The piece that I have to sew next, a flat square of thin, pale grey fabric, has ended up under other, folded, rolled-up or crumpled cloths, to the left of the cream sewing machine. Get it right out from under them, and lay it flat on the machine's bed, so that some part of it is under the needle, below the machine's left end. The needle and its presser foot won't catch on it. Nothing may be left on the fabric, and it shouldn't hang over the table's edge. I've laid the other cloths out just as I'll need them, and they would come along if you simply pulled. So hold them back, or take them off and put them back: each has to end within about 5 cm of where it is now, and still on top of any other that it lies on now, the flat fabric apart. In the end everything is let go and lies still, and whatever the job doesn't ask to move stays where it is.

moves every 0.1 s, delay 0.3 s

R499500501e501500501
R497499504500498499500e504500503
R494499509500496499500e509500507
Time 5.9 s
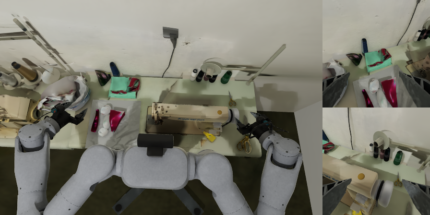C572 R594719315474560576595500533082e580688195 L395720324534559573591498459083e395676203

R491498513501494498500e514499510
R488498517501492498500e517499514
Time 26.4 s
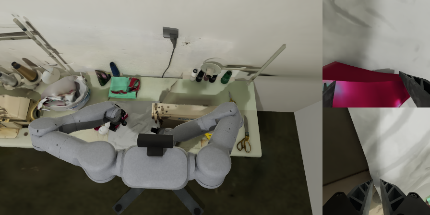C572 R491800312475589538409465521009e573706308 L426799321500600499455499411083e377688284

R517502500500502498493
R517501501500502497493
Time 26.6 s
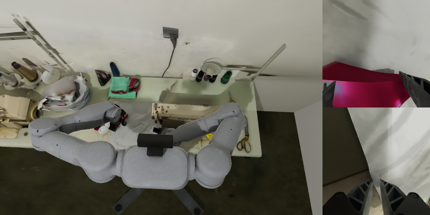C572 R494800313475589538409465521009e576705307 L426799321500600499455499411083e377688284

R515500501500502497493
R516500501501501497493
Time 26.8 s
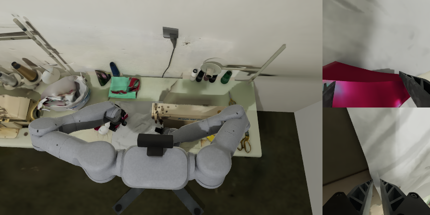C572 R497800312475589538409465522009e579705305 L426799321500600499455499411083e377688284

R516500501501501498493
R513501501
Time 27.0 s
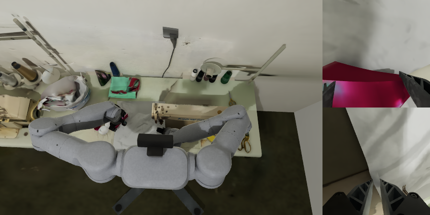C572 R500800312478590538409467524009e580704304 L426799321500600499455499411083e377688284

R513500502500501498493
R513499501501501497493
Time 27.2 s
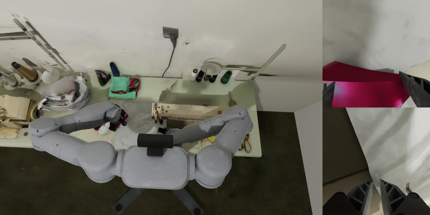C572 R503800312479590539408468524009e582703304 L426799322500600499455499411083e377688284

R516500501501501497493e508499493
R515500501501501497493e509499492
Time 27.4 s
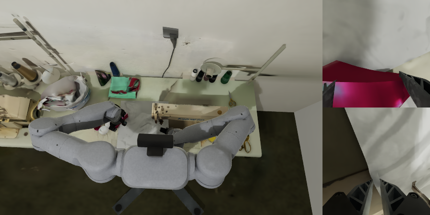C572 R505800313480590539408469525009e583702303 L426799322500600500455499411083e377688284

R516501501500502497493
R516501500500502497493
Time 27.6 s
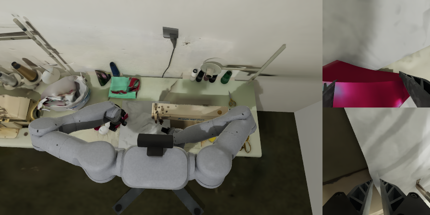C572 R508800313482590540408471525009e584702302 L426799322500600500455499411083e377688284

R515501501500502497493
R513500501
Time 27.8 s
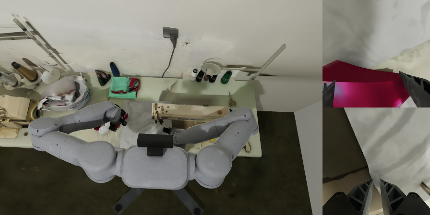C572 R511800313484590540407472525009e586701301 L426799322500600500455500411083e377688284

R514499502501501498493
R516500502501501497493
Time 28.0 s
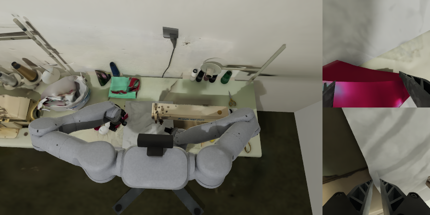C572 R513800313486591540407474527009e587701300 L426799322500600500455500411083e377688284

R516500502
R516500502501501498493
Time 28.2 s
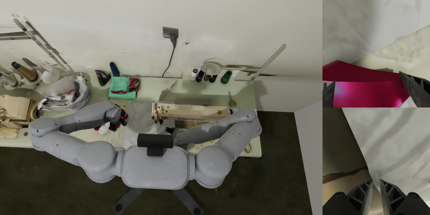C572 R516800313488591540407475527009e588700299 L426799322500600500455500411083e377688284

R516500503501502497493
R511500502
